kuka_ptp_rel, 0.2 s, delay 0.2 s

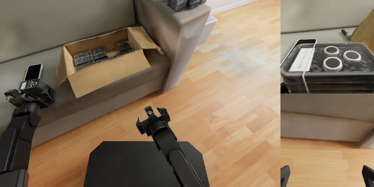R joints 20 0 26 -105 18 1 32, 405 -12 -10, 77 29 -57, 44 -88 15, 99. L joints -10 -27 22 78 27 -13 5, 504 526 55, 97 22 -10, 22 -98 0, 99. Torso joints 240. Base. Camera 219 27 520, 50 1 -87, 0 -100 0

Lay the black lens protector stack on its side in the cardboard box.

L: PTP_REL {A1 0.00, A2 -0.25, A3 0.00, A4 -0.23, A5 0.03, A6 -0.76, A7 -0.03}
L: GRIP(58.3)
